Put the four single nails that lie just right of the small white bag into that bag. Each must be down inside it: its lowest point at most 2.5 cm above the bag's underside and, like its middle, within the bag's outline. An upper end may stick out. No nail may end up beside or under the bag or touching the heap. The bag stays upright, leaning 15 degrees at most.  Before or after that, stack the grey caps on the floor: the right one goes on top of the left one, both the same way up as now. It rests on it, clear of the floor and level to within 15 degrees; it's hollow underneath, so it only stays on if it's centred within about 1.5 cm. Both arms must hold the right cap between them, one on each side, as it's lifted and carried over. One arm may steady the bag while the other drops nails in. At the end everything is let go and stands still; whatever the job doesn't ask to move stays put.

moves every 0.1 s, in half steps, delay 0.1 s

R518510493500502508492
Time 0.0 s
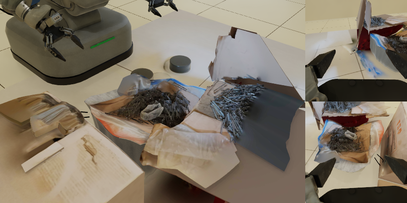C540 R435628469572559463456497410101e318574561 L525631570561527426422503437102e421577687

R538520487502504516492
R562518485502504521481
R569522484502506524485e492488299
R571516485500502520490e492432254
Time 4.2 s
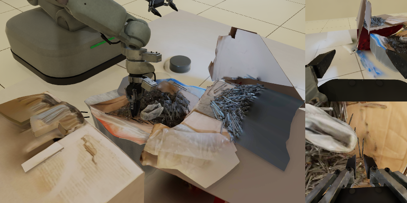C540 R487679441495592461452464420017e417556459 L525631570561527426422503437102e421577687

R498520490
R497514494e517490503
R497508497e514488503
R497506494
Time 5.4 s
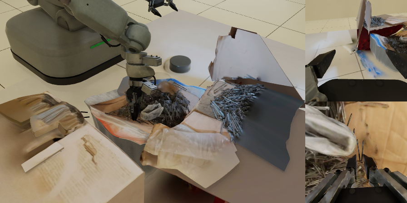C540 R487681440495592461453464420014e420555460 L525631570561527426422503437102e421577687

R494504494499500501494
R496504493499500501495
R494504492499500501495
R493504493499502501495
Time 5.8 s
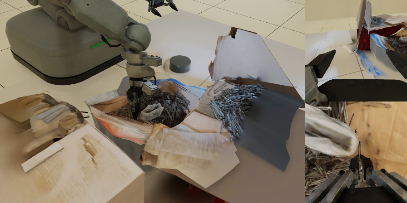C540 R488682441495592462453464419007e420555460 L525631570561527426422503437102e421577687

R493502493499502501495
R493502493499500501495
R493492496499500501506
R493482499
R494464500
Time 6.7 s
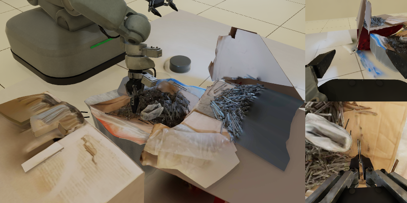C540 R488671441496593463456465417007e419546458 L525631570561527426422503437102e421577687

R523478508523448497500
R517494511524444498500e513422507
R521494507523444500500e524436510
R527494504521444501500
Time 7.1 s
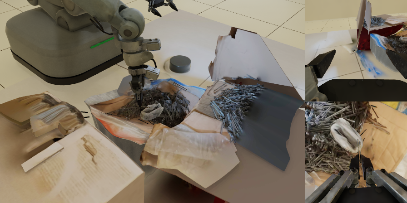C540 R494668445510597480491481402007e417534458 L525631570561527426422503437102e421577687

R528496500521444498500
R531498502521444498500
R530498501521444498500e555494518
R521496496511468500500e540496514
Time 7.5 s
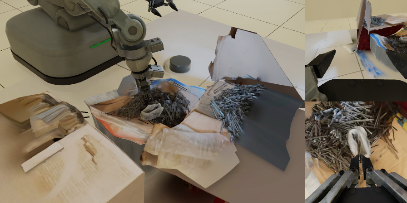C540 R500668449515599503533498406007e423530460 L525631570561527426422503437102e421577687

R504496484500494500500
R500498494
hold
R501498504
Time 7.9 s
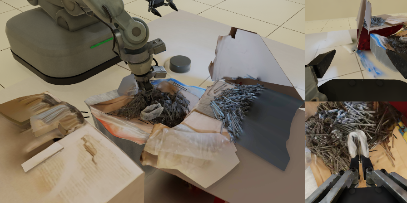C540 R501667447515599506540500408007e427530461 L525631570561527426422503437102e421577687

R501498504
R503498503
hold
hold
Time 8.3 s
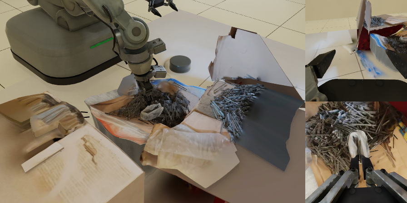C540 R501667447515599506540500409007e427530461 L525631570561527426422503437102e421577687

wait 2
R500512500
R500524500500498500500
R499542499499494501500
R500552500499492501500
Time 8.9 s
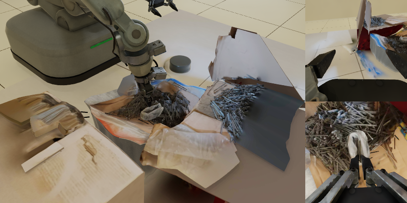C540 R501670447515599507541500409007e427532461 L525631570561527426422503437102e421577687

R496536499500496503514
R494516497500500503509
R500502494499500501506
hold
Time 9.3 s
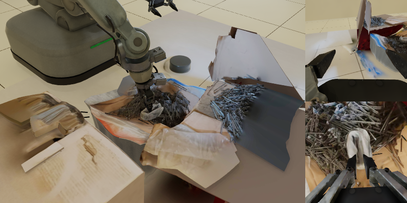C540 R501675447514599507543500410016e430536462 L525631570561527426422503437102e421577687

hold
hold
R499478499
R499452499
R510448493494524500500
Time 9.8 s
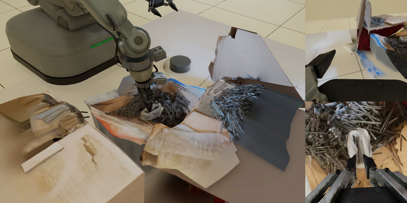C540 R501673447513599507543501410016e429535462 L525631570561527426422503437102e421577687

R511464489487550502500
R511484500487562504500
R516492501486566506500e520498508
R517498500484568504500e553486523
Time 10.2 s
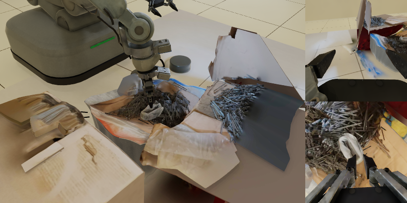C540 R503666443511599493506492400016e428531462 L525631570561527426422503437102e421577687

R514498494482566507500
R510498484482568507500
R514502486483568506500
R515504487483568506500e550540523
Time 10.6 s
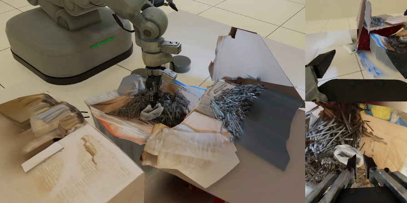C540 R505666441499598478457480412016e437533466 L525631570561527426422503437102e421577687

R515504487482570504500
R514516483484560504495
R514528477489548503495e511606511
R503556477496528499500
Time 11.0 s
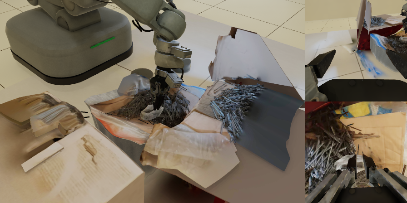C540 R507668438483594470425468442013e445544470 L525631570561527426422503437102e421577687

R493574476499510499500
R490546485e492552506
R494516492e487530499
hold
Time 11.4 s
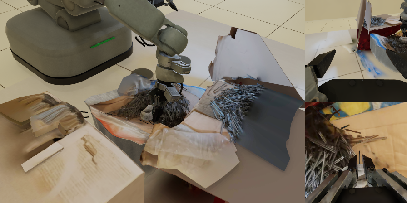C540 R506678434480593470421467449011e446558472 L525631570561527426422503437102e421577687

hold
hold
hold
R496510496
R490520493
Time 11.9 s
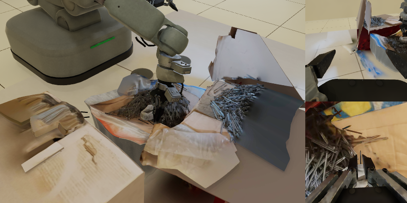C540 R507679434481594471420468449011e445559472 L525631570561527426422503437102e421577687

R491522494e483534497
R494516494e480536497
R497514503
R497508503
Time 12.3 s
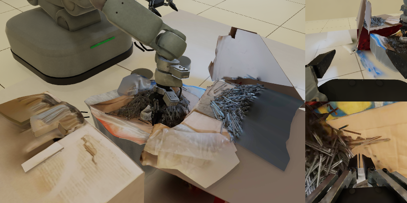C540 R505682433480593470421467449011e443564472 L525631570561527426422503437102e421577687

R496508501501500499495
R497508503501500499495e489512497
R497508503501500499495e493512499
R500508506501502499495
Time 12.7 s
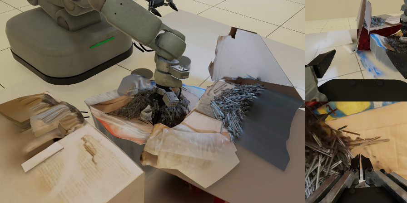C540 R505682432481594470420468449005e442565472 L525631570561527426422503437102e421577687

R497508506
R497506506
R497506506
R497506506
R503500503500500500506
R506492500
R517488486
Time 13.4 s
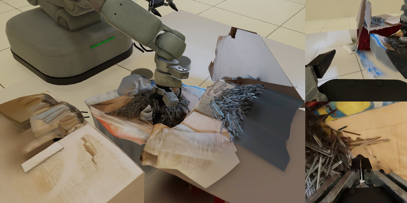C540 R505682432481594471420468449003e442565472 L525631570561527426422503437102e421577687

R528482471
R522460477e504502504
R510442487e481490485
R506434508506488500500
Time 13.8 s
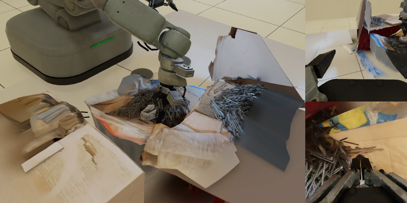C540 R508676428480593470420467450003e443564473 L525631570561527426422503437102e421577687

R507430518508474500500
R506454528514452500500
R503484537520434503500
R482494530518418510500e644278607
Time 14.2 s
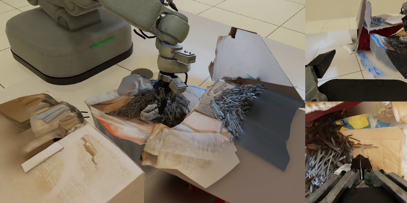C540 R512668434488596475430474433003e441552469 L525631570561527426422503437102e421577687

R456486508517408514500e607322594
R438470487519404515500e556366560
R435470498520400517500e519408532
R447480523526402517500e503442514
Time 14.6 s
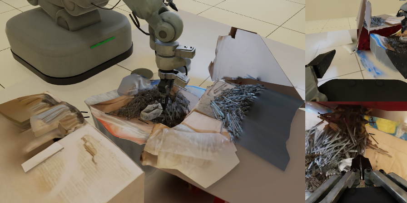C540 R514669440498598480471480406003e454531478 L525631570561527426422503437102e421577687

R458492543527408515500e497470506
R474498544523418511500
R488500538521428507500
R496500521511460503500e494504494
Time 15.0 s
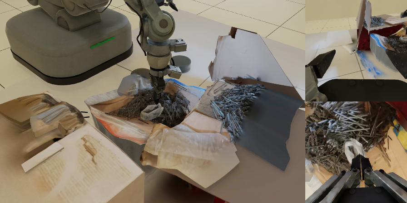C540 R508667449498600496534497406003e454524479 L525631570561527426422503437102e421577687

R499498501501492501500e490504490
hold
R501500504
hold
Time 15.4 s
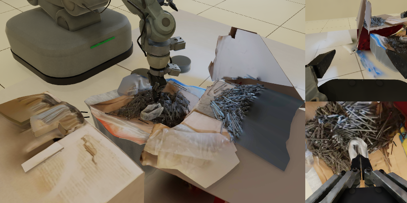C540 R507667450497600498543500410003e454525478 L525631570561527426422503437102e421577687

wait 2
R501514501
R501526501
R499544501
R501552499e491552483
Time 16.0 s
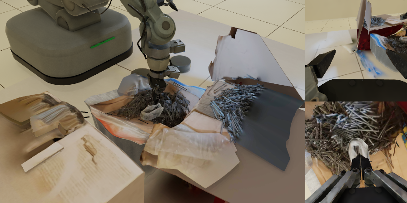C540 R507670450497600499543500410003e454528478 L525631570561527426422503437102e421577687

R501534499500500500514e488536483
R503512500501502499507
R506496497
hold
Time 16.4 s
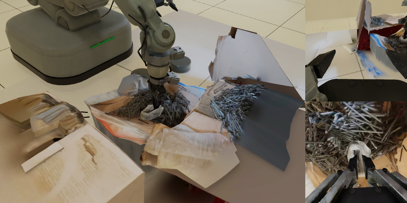C540 R507676450496600499543500410011e453533476 L525631570561527426422503437102e421577687

hold
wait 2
R499476499
R499454499
R487450499493516487500
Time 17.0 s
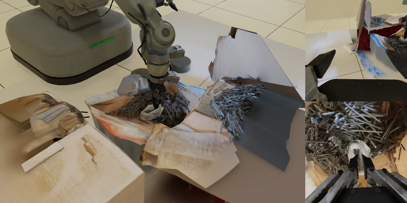C540 R507673450497600499543500410010e451531475 L525631570561527426422503437102e421577687

R469462503488534478500
R441484518490546473500e393452443
R442496525486548469500
R440502530487550468500
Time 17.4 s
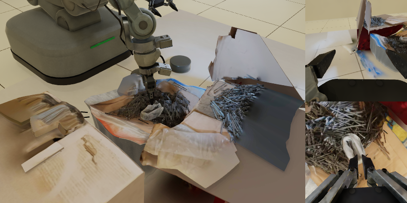C540 R502666446513598485516483403010e437521468 L525631570561527426422503437102e421577687

R442504533487550468500
R448506525485550466500
R452512523485550466500
R463534512491536477500
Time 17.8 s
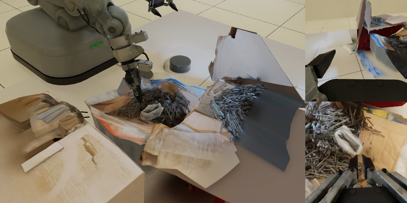C540 R492665446529589464473472408010e420524460 L525631570561527426422503437102e421577687

R477552500497522486500e483568486
R501560479499512493500e497568492
R512566470
R517538477
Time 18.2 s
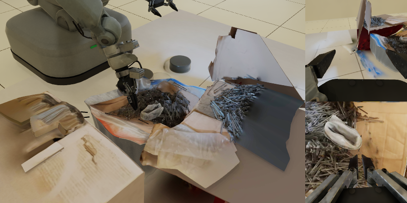C540 R489675445531585458457473414010e417535458 L525631570561527426422503437102e421577687

R508514489
R503502497
hold
hold
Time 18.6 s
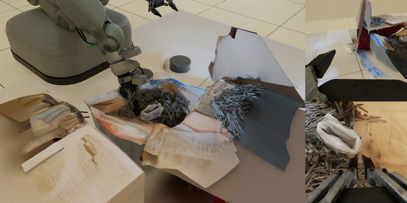C540 R491678443531585457457472414010e419539458 L525631570561527426422503437102e421577687

hold
R508512497
R514524489
R514524486
R508518486
R504508493
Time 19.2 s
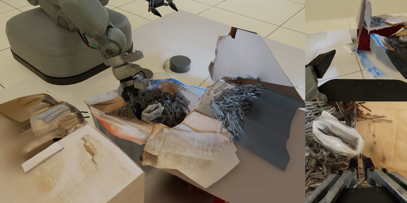C540 R493682442531585457458472414010e421541459 L525631570561527426422503437102e421577687

R501502496
R501502496
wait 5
R501502496
R501504496
R501502496500500500495
R501502496500500500495
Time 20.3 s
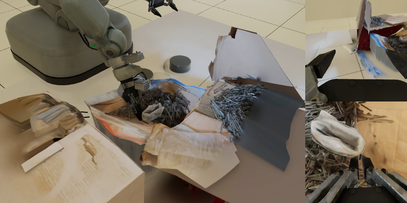C540 R493682442531585458458473414007e422542459 L525631570561527426422503437102e421577687

R500502494499502501495
R499500493
R499500493
R499500493
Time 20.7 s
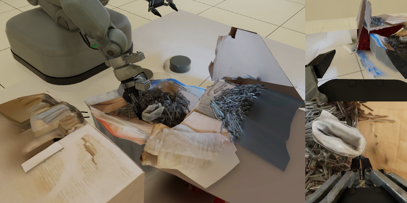C540 R493682442531585458458473414004e422542459 L525631570561527426422503437102e421577687

R496494493500500500506
R491488492
R484482487
R481482487
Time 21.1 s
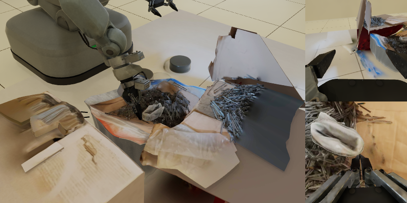C540 R493681441531585458458473414004e421541459 L525631570561527426422503437102e421577687

R486466492
R493450496
R509436503501492501500
R514434508504482504500e459454496
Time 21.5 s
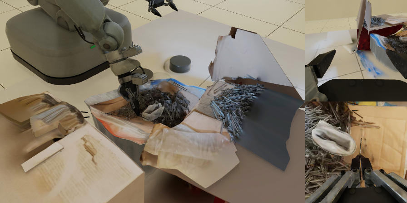C540 R492673440531585458459473413004e417535458 L525631570561527426422503437102e421577687

R517454508510462507500e455460495
R517478508517446508500
R510492498516440513500
R511492489514440514500
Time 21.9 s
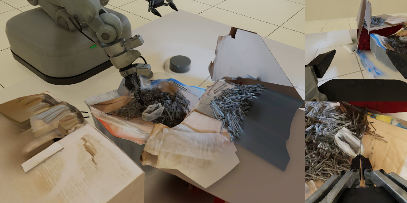C540 R496666445537590478491480402004e412527458 L525631570561527426422503437102e421577687

R518494490514440514500e526496505
R522494488513440513500e535510507
R523498491514442511500
R527498495514440511500
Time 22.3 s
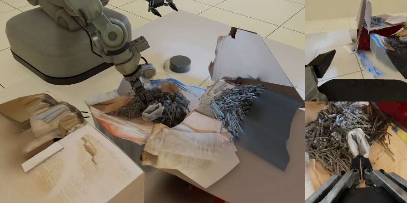C540 R499666447531595507538494408004e417526459 L525631570561527426422503437102e421577687

R514500486507468507500
R505502480499494501500
R496502490
R496502496
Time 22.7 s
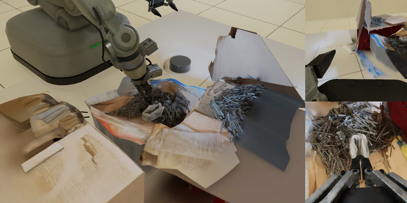C540 R502665447526595517556500417004e425529461 L525631570561527426422503437102e421577687

R496502499
R496502499
R497502497
hold
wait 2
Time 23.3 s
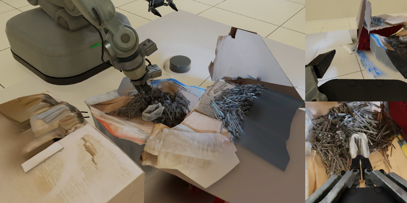C540 R501666446525595517556500417004e426530461 L525631570561527426422503437102e421577687

hold
R499510499500494500500
R499522499500488500500
R500538500500480500500 Le539492529
R503546500500476500500 Le547488535
R500532497499486501514 L494502497
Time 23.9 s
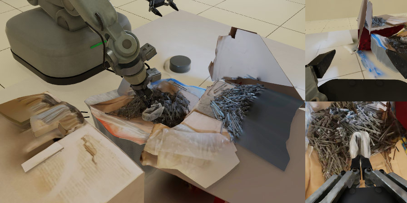C540 R501671447524595520564500423004e428533461 L526631570561527426422504437102e424576689

R501512496499496501509
R504498499500500500506
R503500503
R503500506
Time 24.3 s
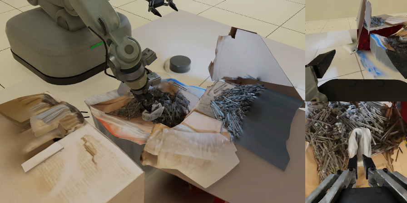C540 R501674446523595520567500426013e430537462 L526631570561527426422504437102e426576690

R504500504
R501470504
R499438507
R467438540506500491500 L497514503507512499500
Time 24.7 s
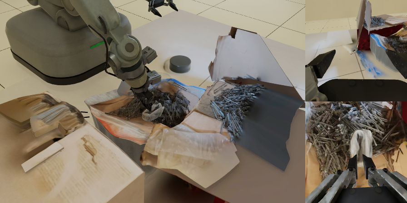C540 R501670447523595521567500426013e427535461 L525631570561527426422503437102e428575692

R430460577513500484500e375458470 L494526509514524500500e568480542
R397490611518502484506e351486469 L497544520525540497487e604470557
R408492623521502481506 L495554523531552497487
R415492627521500481508 L500560528532554495481
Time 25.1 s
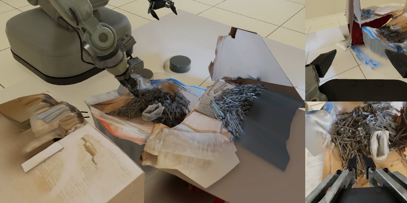C540 R487663460533591526565498424016e406527457 L523638571543536418410510457095e442571699

R408498617518502481505 L502560527534552494488
R405498617518502481506e356532510 L503560528534552494484
R405496617520500483500e352542520 L503556525531554494490
R412494616520502480505 L503556525530552495485
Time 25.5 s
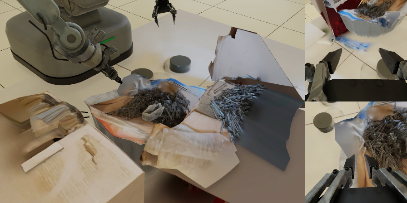C540 R468663481545582536565499424024e380530458 L521650576511555417402517499075e469565705

R416494614517502480500 L503558525532552495489
R408500617520504483506 L503558525532554495484
R409500616521504481505e392538554 L502558524532554495489
R424522615520504480507e451542525 L500560523532554495485
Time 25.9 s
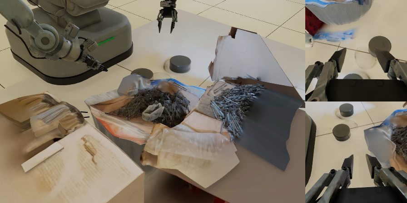C540 R451662503556569545564498423030e359537464 L519662581482572433410515540058e497560700

R440540615521504479505 L499554518528550497489
R464532574513500490500 L504534513517530497493e538532467
R488562558e559552474 L503538503517532497490
R522586563e592586469 L494552506525544497491
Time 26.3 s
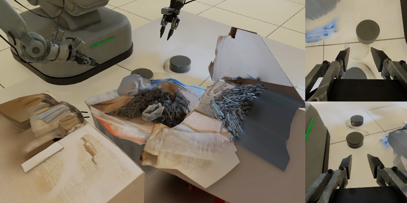C540 R442668521565558550562499421035e360546464 L518672585466583456427506568044e516562690

R536606577 L493582485514526497494
R546614562 L487608476
R559616549 L467626485
R559616546e563620533 L469624478
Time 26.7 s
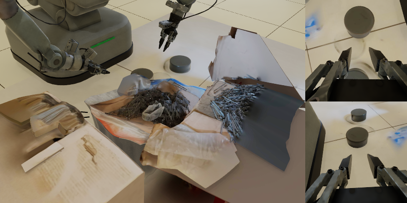C540 R451689534564558550562500421035e380565461 L515690584462587469439501579038e513583682

R533570524e519574527 L481572482
R510526501 L496524493
R501504493 L510500496
R501502496 L506498497
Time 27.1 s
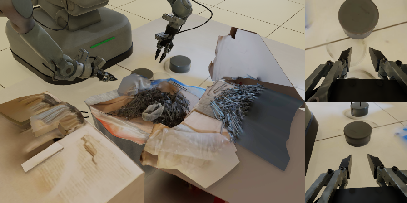C540 R456700539564558551562500422035e387578464 L511703582461587470439500579038e509593677

R501502496 L504498496
L504498496
L503498497
L503500497
hold
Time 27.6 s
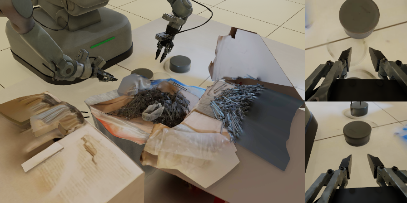C540 R456700539564558550562500422035e387578464 L511703582461587469439500579038e509593677

hold
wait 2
R513512513 L493516496
R529526525 L487530490
R550544543 L473552485
